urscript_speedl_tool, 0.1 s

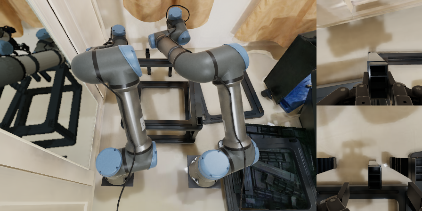R 79 931 952, 0 98 21, 100 0 -3, 82. L -283 987 840, -18 98 3, 17 0 99, 27. Camera 1245, -2 88 47, 100 2 0

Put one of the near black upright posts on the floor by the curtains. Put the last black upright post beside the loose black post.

speedl(in_tool([0.014, 0.000, -0.071, 0.00, 0.00, 0.00]), a=5) # right
rq_move(16) # right
speedl(in_tool([0.005, 0.067, -0.001, 0.00, 0.00, 0.00]), a=5) # left
rq_move(254) # left
